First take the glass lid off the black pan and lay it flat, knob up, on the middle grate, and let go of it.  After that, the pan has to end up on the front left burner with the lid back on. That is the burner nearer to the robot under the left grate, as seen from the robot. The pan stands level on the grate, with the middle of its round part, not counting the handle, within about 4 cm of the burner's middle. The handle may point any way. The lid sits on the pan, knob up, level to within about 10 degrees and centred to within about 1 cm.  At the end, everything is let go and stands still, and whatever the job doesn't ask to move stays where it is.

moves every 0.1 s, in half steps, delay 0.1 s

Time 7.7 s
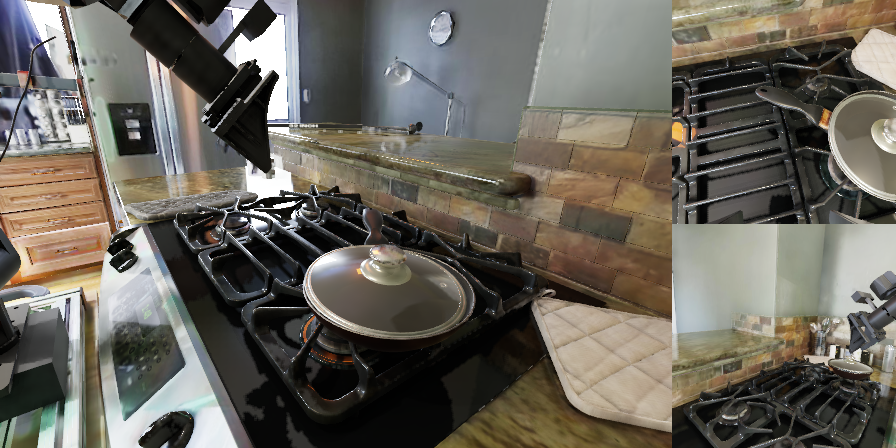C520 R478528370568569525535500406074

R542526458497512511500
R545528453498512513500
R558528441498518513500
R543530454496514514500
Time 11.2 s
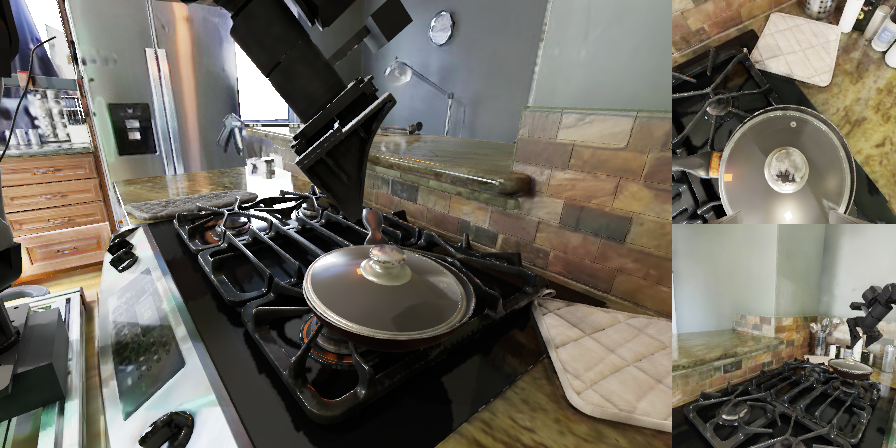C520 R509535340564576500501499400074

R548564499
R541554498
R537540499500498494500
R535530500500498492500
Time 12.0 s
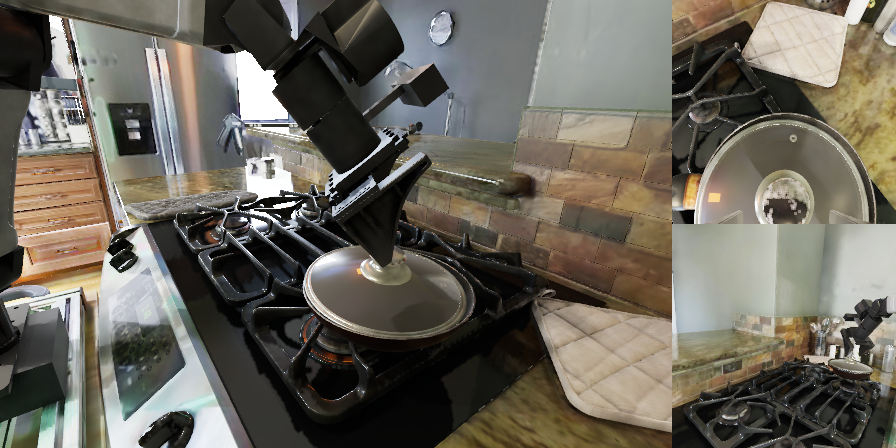C520 R516547339563577499500499400074

R519518501
R521520500
R521524500
R519520501
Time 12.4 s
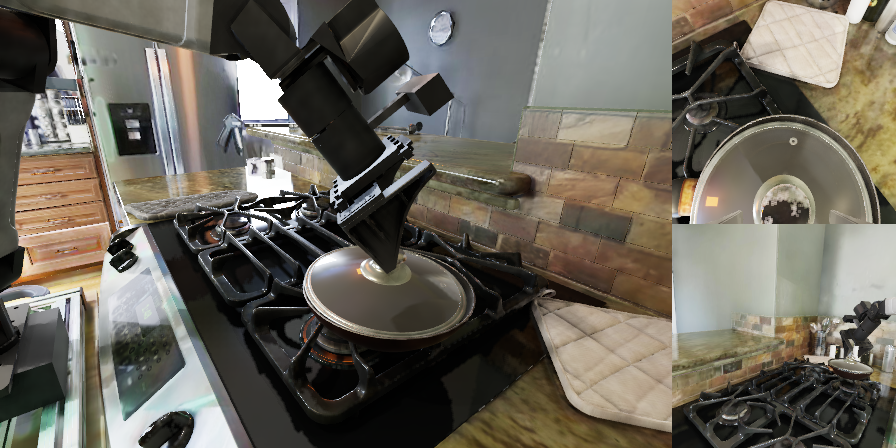C520 R518549339564577499500499400074

R515516502
R511512503
R511508501
R511508501
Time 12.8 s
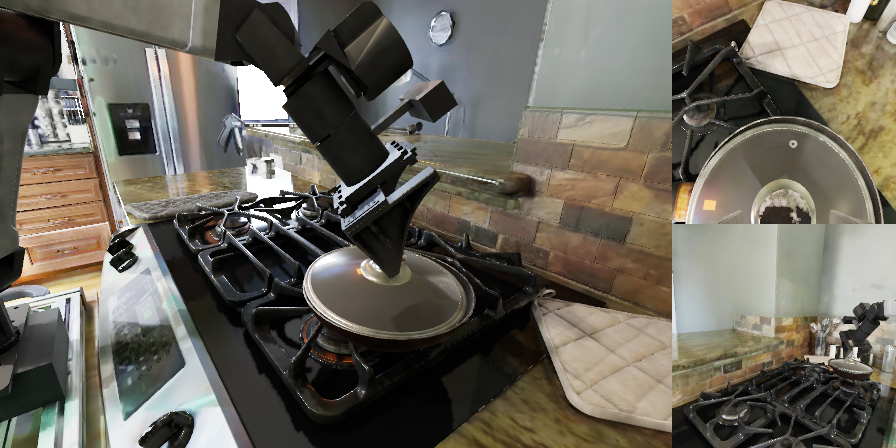C520 R518549339564577499500499400074

R509510502
R507510502
R505510503
R502506501
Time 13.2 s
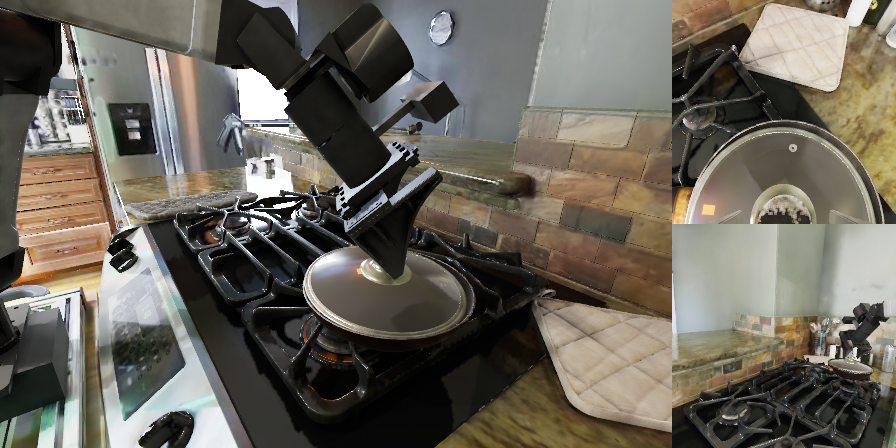C520 R519550339565576499500499400074

hold
hold
hold
hold
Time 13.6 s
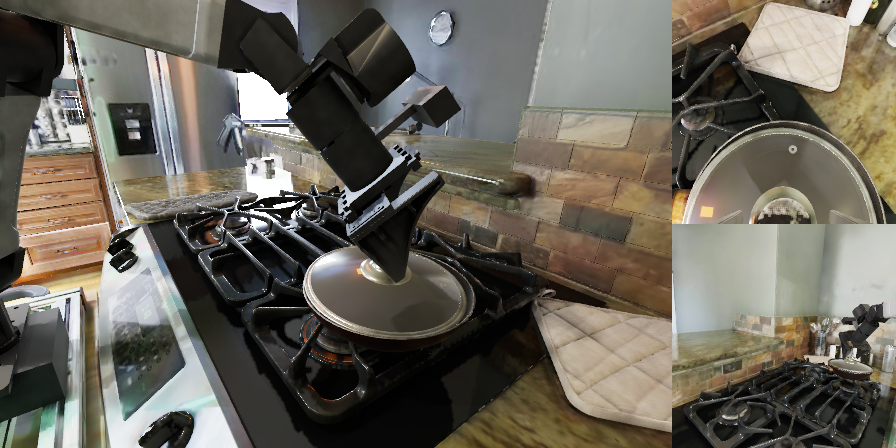C520 R520551339565576499500499400074

hold
R498500501500500500460
R498500501500500500460
R498500501500500500460
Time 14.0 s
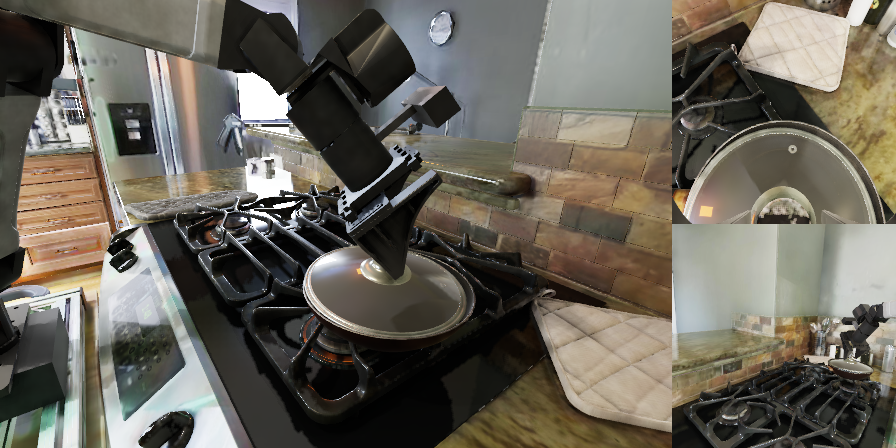C520 R520551339565576500501500400041

R498498501500500500460
R498498501500500500460
R498498501500500500460
R502482499
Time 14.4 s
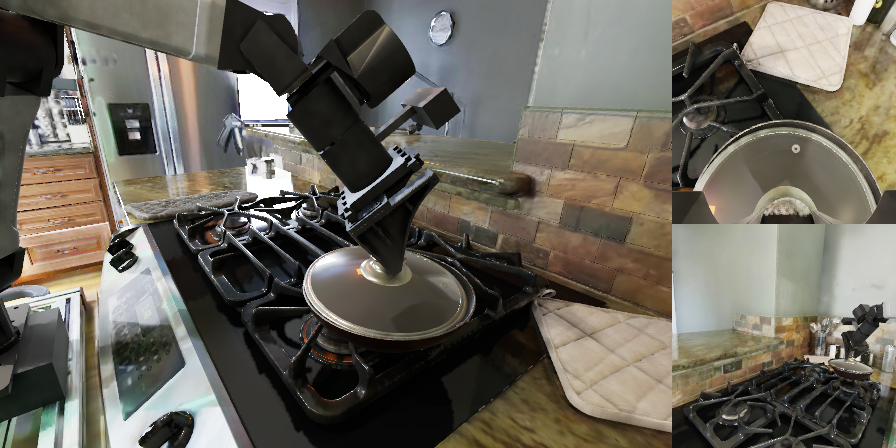C520 R520551339565576500501500400041

R504466501
R513432500
R519396501
R504370528500494492490
R483360555498488486490
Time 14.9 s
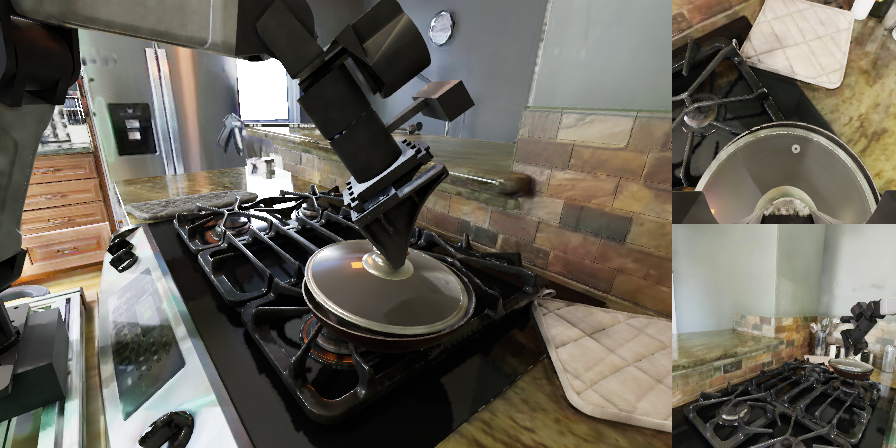C520 R522545339562579500501500400041

R453394574499484490490
R435418590497482490490
R430422594498482486490
R446420566499488484490
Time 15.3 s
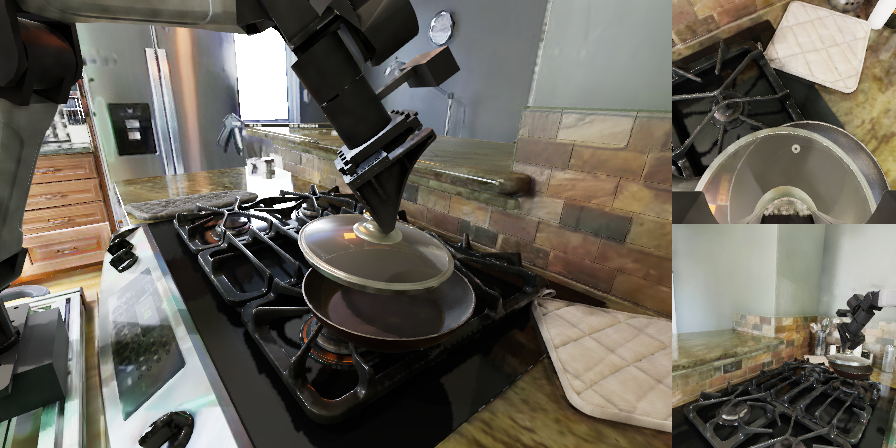C520 R514542351558581505510499401041

R458420556500492479490
R460424556501492477490
R452430564501490477490
R468428560503492474490
